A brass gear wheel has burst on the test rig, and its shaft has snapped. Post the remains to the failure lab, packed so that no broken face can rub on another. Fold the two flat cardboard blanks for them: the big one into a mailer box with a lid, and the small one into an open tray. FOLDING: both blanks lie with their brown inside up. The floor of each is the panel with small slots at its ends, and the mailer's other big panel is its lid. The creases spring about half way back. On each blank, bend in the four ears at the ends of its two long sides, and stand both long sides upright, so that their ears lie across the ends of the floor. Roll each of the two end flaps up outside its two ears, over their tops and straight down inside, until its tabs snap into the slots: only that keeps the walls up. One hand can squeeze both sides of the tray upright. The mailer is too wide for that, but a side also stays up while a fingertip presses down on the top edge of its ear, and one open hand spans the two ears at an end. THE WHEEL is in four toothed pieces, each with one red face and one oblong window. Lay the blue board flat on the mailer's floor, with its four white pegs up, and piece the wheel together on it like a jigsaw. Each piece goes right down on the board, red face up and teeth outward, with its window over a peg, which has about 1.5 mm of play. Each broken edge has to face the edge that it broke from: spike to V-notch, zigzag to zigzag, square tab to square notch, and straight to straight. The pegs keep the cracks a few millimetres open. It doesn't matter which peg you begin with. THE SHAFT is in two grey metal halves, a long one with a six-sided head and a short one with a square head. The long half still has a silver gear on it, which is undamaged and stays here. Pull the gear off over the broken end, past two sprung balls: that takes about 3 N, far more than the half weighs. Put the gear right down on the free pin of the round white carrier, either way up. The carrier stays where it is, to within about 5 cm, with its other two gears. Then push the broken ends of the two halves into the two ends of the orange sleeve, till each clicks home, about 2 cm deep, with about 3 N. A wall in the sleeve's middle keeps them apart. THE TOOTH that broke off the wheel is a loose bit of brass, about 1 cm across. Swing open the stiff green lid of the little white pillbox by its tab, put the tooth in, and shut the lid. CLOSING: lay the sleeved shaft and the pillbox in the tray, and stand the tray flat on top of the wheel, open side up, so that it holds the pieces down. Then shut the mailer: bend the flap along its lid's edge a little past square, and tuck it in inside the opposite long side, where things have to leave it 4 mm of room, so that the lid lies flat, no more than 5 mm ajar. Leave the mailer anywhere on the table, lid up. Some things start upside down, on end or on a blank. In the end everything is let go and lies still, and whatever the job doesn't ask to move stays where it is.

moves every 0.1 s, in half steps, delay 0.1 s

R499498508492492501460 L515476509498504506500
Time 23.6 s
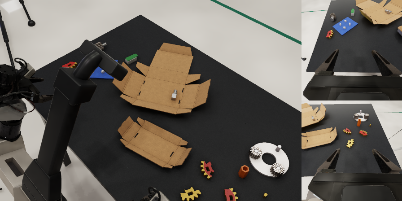C549 R517707330568545558565499424098 L402709449564547561567505426097

R497496518486484499460 L531450518495508510500
R498496520484482501460 L540442521495508510500
R500496520482484501460 L542448523493508511500
R498494522482480503460 L542448531493506513500
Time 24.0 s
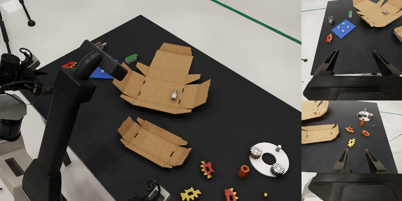C549 R517706333562550560573492432043 L407701451563553557564506423097

R501494518484484503466 L544450529493508513500
R498494522484480503481 L550456526493512511500
R498492524484478501500 L554458528493514509500
R500492522486482501500 L552460524491514509500
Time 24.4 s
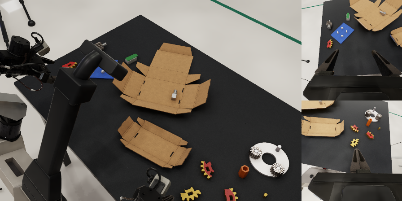C549 R516705337553557562581486444000 L415692456563559550558507419097

R498494524486480503500 L559466518488518507500
R500492522484480503500 L569468517488522505500
R500492522488480503500 L565474513490522505500
R498492524490478503500 L569482509490522505500
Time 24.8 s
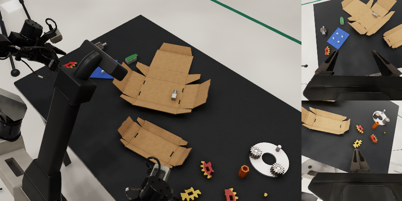C549 R515704341544563564588482457000 L425686459565564540549504413097

R494494527490474503500 L573484507490524507500
R496494524490478503500 L571488505490524505500
R496496524490478505500 L571496505490522505500
R498496526490478503500 L574502500490522505500
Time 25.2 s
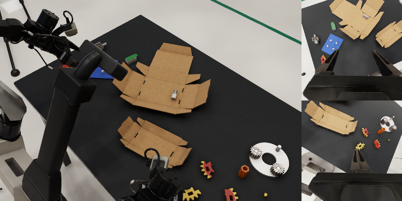C549 R514702346532568566594481473000 L438682460568568525535500406097

R496496526492478503500 L572502499490522505500
R492500527492476505500 L574510494490522505500
R492500529492474503500 L575514490490522505500
R494502527494476502500 L571518487490522505500
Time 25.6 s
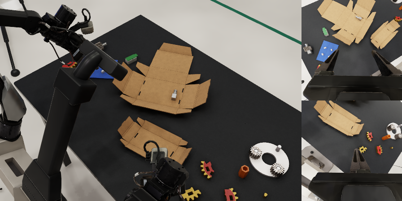C549 R513701350520572567598482490000 L450682460569572512522495403097

R494504527494476502500 L569524485492520505500
R494508525494476502500 L571528481492522503500
R490508527496476504500 L567528479492520503500
R494512525494478504500 L564532477492518503500
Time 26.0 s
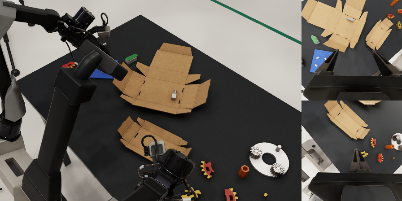C549 R511701356507574567598482509000 L463686457568573498508489401097

R492514527496474504500 L564534471492520503500
R494516525496476504500 L560534471494520502500
R494520525496476504500 L558538470494520502500
R492520529498474506500 L558540466494520502500
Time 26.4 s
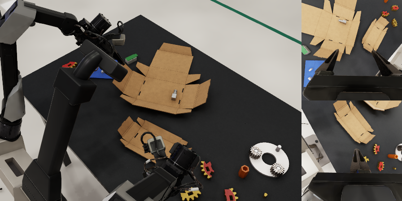C549 R509704361492575565595485528000 L476693452565574484495484401097

R492522527498478506500 L554538466494518502500
R492526525500478506500 L553538462494518502500
R488528527502474506500 L553540458494518502500
R492528525500476504500 L549540456494516502500
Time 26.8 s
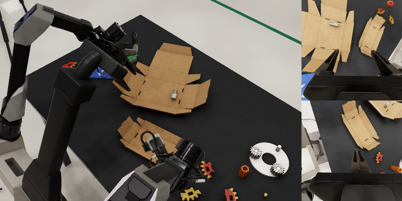C549 R507707365480575564590488543000 L484699446562575475485481403097

R490530525500476506500 L545542454494518502500
R486532527502476506500 L544542451494518500500
R488532525502478506500 L541540453494516500500
R486534525505476508500 L538542449494518500500
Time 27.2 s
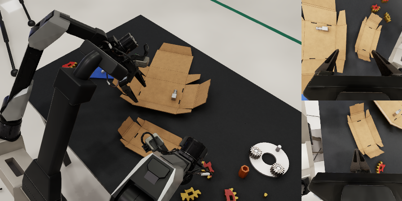C549 R504713370466572560580489559000 L493708437557574465473476407097

R486536527505476508500 L540540445496518500500
R486536525502478506500 L536538447496516500500
R484534523505476508500 L534538443494516500500
R484532523507476508500 L532538441494516500500
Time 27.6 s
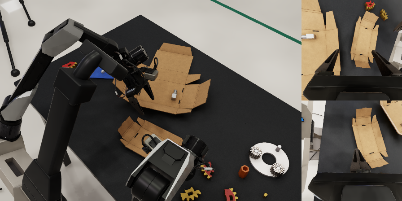C549 R502719375453568556570489571000 L500715428552573456464473411097

R486534521507480508500 L528536444496516500500
R491522515504488506500 L517524463498510500500
R491518511502490506500 L512518469498508500500
R491514513504490504500 L512512471498508500500
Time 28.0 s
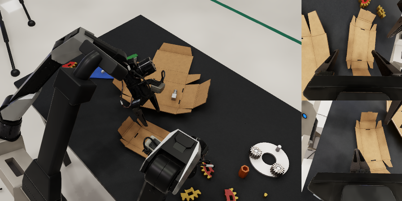C549 R499723378444563553561488578000 L503721419548573450457470415097

R491514513504490504500 L514508469498508498500
R493512511504492504500 L510510473498508498500
R495510508502494502500 L508508477498506498500
R494508506502494502500 L509506481498504498500
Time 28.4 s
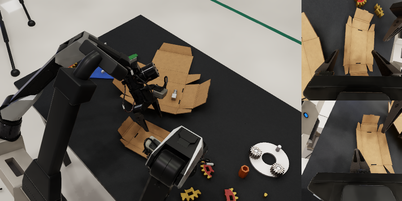C549 R498725380440561552557488581000 L505723415545572448454469417097

R494506506504494502500 L509504481498504498500
R494506506502494502500 L509502483500506498500
R494506506502494502500 L509502483
R496504506 L507500485
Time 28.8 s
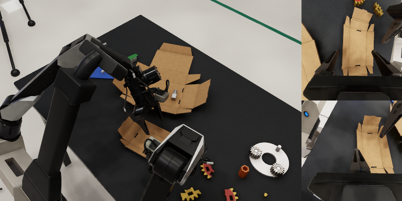C549 R497727381437559550554487583000 L506725412544572446451468419097

R498504502 L505500490
L506496496
L506494498
L504494498
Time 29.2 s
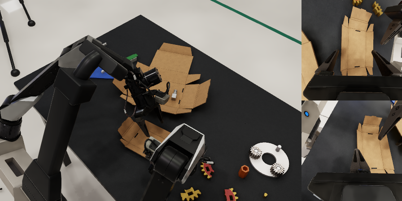C549 R497727382436559550553487584000 L506726411543572445451468419097

L504494498
L504496498
L502496500
hold
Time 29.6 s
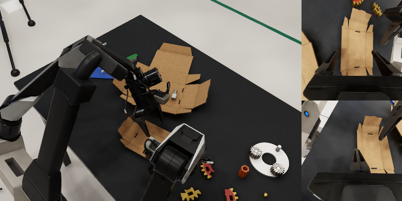C549 R497727382436558550553487584000 L506725410544571445450468419097

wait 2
R488520505 L502518500
R479540508 L504536500
R480556502 L502550496
R492562499 L498558494
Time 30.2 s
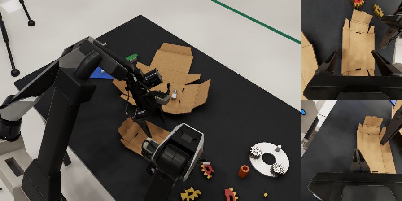C549 R494731384436557551552484584000 L508728410545571446450470419097

R502542502 L493538488
R507520508 L487518483498502504500
R511506513 L487504483
R513500517 L489498481
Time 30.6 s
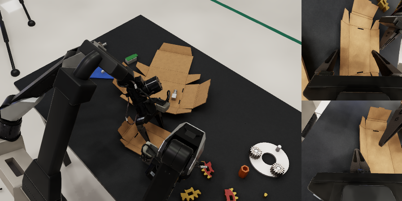C549 R494738385435558550552487584000 L507734408543571445450469419097

R509496513 L491490485
R509490513 L489486485
R513486515 L486484479
R513484517 L486486479
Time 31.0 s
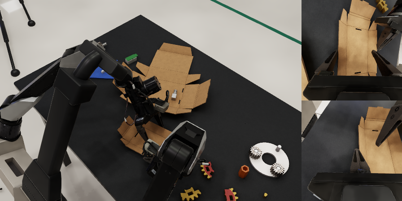C549 R495737386434558548552489585000 L506732407545571447451470418097

R516484521 L484488477
R516486521 L484492477
R516488521 L484492477
R518490521 L484494477
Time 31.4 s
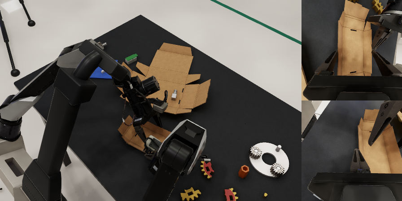C549 R496735388434558548552489585000 L505730405545571446451470418097

R518492523 L482496475
R518496523 L480498471496504502500
R515500517506502496500 L482508473507502491500
R511504509508502493500 L489518481519500483500
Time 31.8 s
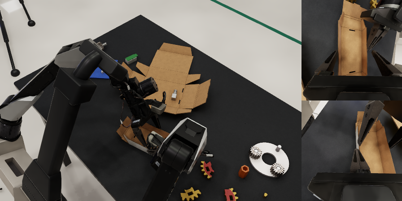C549 R498733391435557549552487584000 L504730403547571448451472417098

R508504505509502491500 L487520483522500478500
R508504503510500493500 L487520483524500478500
R506502498506500494500 L491526491521502488500
R504500494 L496532498516502499500
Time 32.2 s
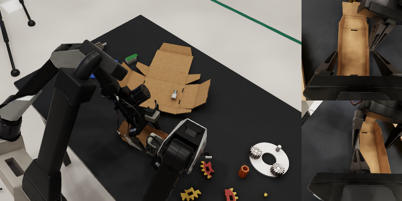C549 R498734392436557552551482584000 L504733402558571461450493413098

R510486475498502500500 L498532504510500505500
R519470458494502504500 L496530504505500508500
R531460466492502503500 L496528506503500508500
R543464485494502496500 L498518506
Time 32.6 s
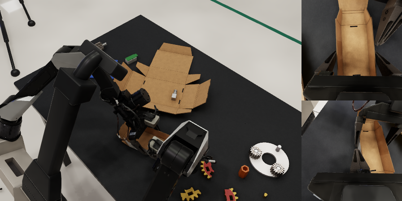C549 R501732386436558550552485584000 L503737401558573465450499414098

R542468495496502494500 L498516506
R534474495496502496500 L498514506
R528480496496502496500 L498516506
R520486496 L496516504
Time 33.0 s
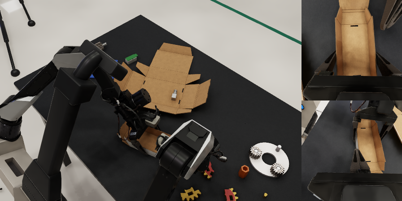C549 R507727384437561548552487584000 L504737402558574465450499414098

R518492501495502492500 L496512504
R518496503491502491500 L496510504
R518496505491502489500 L496510504
R516496505491502489500 L498508502
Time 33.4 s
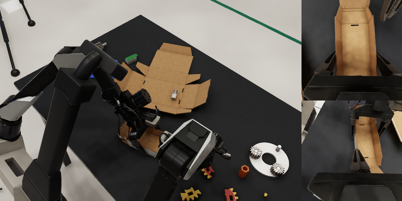C549 R510726384440565546552488585000 L504738402558574465450499414098

R516496505491502491500 L498506500
R514494505491500493500
R508496503496500494500
R502498502
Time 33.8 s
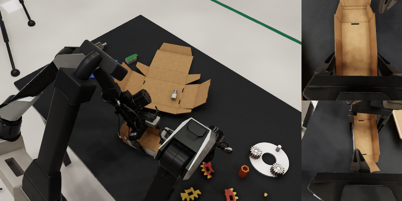C549 R513725385444572542552490585000 L504739402557574465450499414098

hold
hold
hold
hold
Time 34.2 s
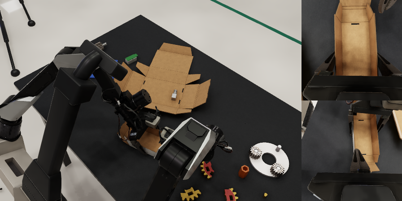C549 R513726385445572542552490585000 L504739402557574465450499414098

hold
R512500503491502493540 L500500500502498500483
R523500508485502485540 L500500500502498500483
R519498515485502483540 L500500498500500500490
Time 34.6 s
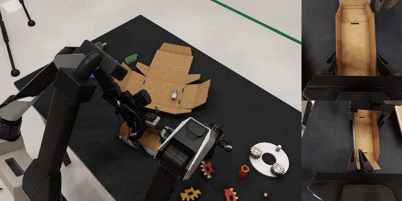C549 R515726385448576539552492585021 L504739402557575466450499413090

R513498515485504483540 L500500500500500500492
R501500514483506485540 L480498505500504500492
R491500517485508485537 L463498513500510500492
R481500515487508487521 L451498520500512500490
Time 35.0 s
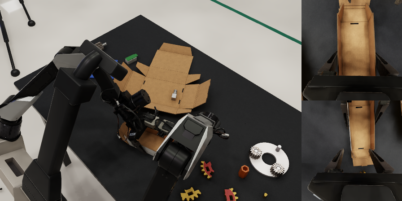C549 R517726387460586531555496583083 L502739402557574465448499415089

R477498512491506491508 L456498523500508500490
R479498510494506494500 L461498521500506502490
R484498507496504494500 L469498516500506502490
R484498507496504494500 L475498512
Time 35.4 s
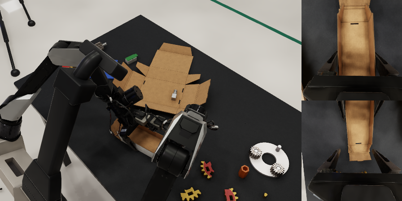C549 R513726389467591526560499580097 L494739405554574461442499418088

R484498505496504496500 L479498510500504500490
R486498505496504496500 L481498509
R488500505496504496500 L483498509500502500490
R486498505496504496500 L483498509500504500490
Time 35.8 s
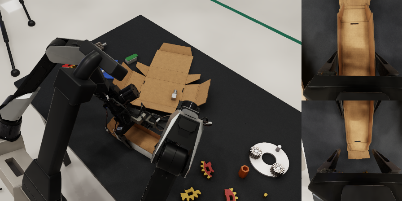C549 R510726390471593523562500578097 L491739407553574459440499420088

R486500505496504496500 L483498509
R488500505 L489498509
R494500502 L494496504
L496498504
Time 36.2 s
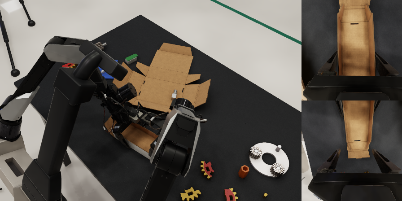C549 R508726391473594522564500577097 L488739408553574458439499421088

L498498504
L498498502
L498498502
L498498502
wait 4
R504520504500496500500
R506534506500494500500
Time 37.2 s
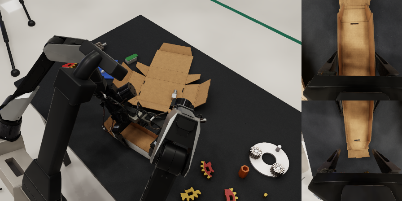C549 R508726391474594523564499577097 L488739408552574458439499421088

R504540504498494500500
R498528498
R500522498498496502500
R500522500
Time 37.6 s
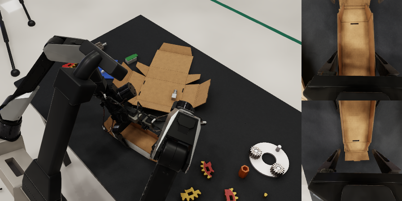C549 R509731392474594522561499579097 L488739408552574458439499421088

R500522500498496500500
R500520500
R500520500498496502500
R502520500
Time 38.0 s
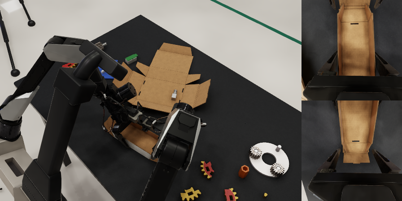C549 R509734393473594521560499580097 L488739408552574458439499421088

R500520500498496502500
R500512500
R498508498
hold
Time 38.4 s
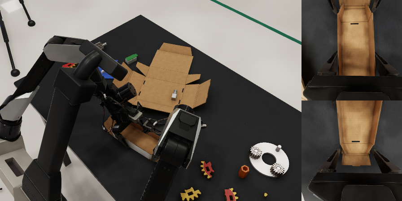C549 R510737393472594520558500581097 L488739408552574458439499421088

hold
hold
R498502500500498500460
R498502500500500500460
R498500500500500500460
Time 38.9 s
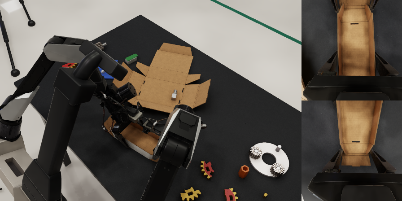C549 R510737393472594520558500581073 L488739408552574458439499421088

R498500498500500500460
R498500498500500500468
R500500500500500500484
hold
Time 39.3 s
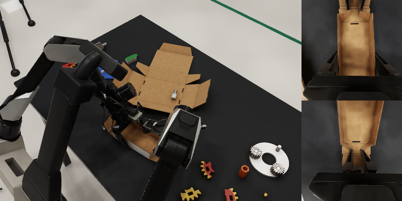C549 R509737393472594520558500582023 L488739408553574458439499421088

hold
hold
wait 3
R502482500499514508481
R504464498497528516481
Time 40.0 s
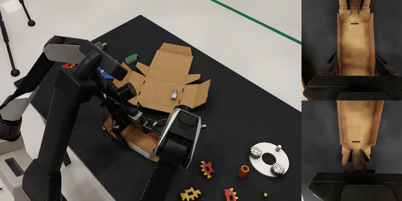C549 R509737393471594520559501580013 L488739408553574458439499421088

R508456497497534516494
R508456497497534514500
R510468493495532516500
R513478491493532517500
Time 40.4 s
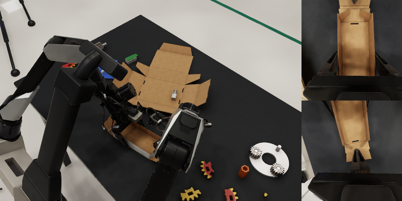C549 R510730393465591524576512564000 L488739408553574458439499421088

R515490491491532515500
R513492491491532515500
R513494489489534515500
R513494489489534515500
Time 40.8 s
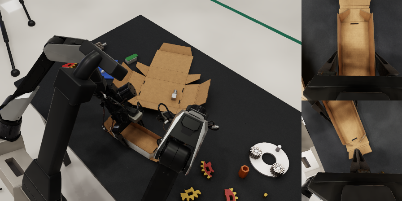C549 R513728391461588527587525543000 L488739408553574458439499421088

R513494489491532515500
R513494489491532517500
R513494487489532517500
R515496487489532515500
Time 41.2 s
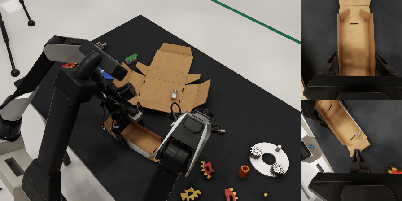C549 R515727389458585531591537520000 L488739408553574458439499421088

R513494489491532515500
R513494489491534515500
R513496489491534515500
R513496489491532515500
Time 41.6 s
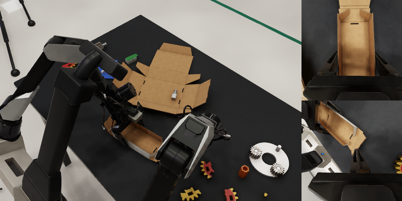C549 R518726387457583535588548494000 L488739408553574458439499421088

R511508489491530519500
R509520491492530523500
R507538491490528525500
R504552494490524527500
